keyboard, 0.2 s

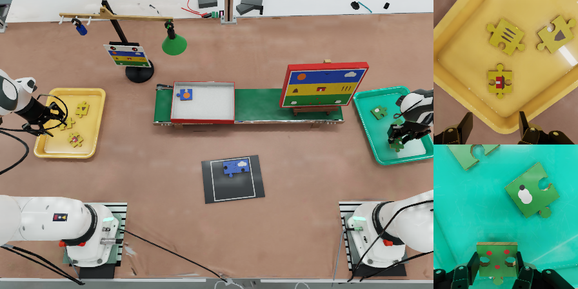R 698 999 350, -2 98 -21, 100 1 -6, 51. L -649 912 384, 14 98 -15, 70 0 71, 62. Camera 1042, -3 95 32, 100 3 0

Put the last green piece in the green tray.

R> a1 f6 x40 L> x1
